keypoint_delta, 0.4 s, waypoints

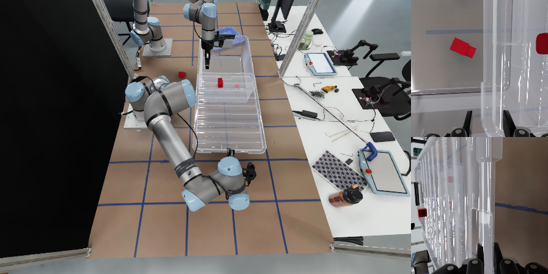R 121 816 372, 2 49 87, -1 87 -49, 13. L 12 763 955, -1 99 -17, -2 -17 -98, 37. Camera 995, 0 87 49, 100 0 0

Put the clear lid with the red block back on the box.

R500500500499512493500489506 L504546491500501503500500494
